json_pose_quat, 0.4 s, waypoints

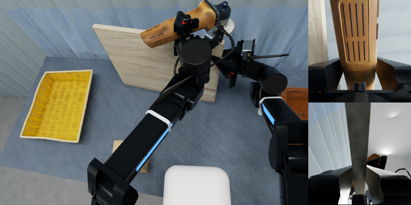R 576 -78 309, 24 91 34, -97 24 2, 17. L 602 17 431, 98 22 2, 0 -9 100, 49. Camera 139 -18 881, 43 18 -88, 6 -98 -17
{"right": {"position": [0.576, -0.078, 0.309], "rotation": [0.642, -0.348, 0.458, 0.507], "gripper": 0.017}, "left": {"position": [0.602, 0.017, 0.431], "rotation": [0.422, 0.462, 0.528, 0.574], "gripper": 0.049}}

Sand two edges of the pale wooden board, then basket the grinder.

{"right": {"position": [0.576, -0.079, 0.311], "rotation": [0.647, -0.347, 0.455, 0.504], "gripper": 0.000}, "left": {"position": [0.601, 0.017, 0.435], "rotation": [0.427, 0.460, 0.527, 0.573], "gripper": 0.006}}
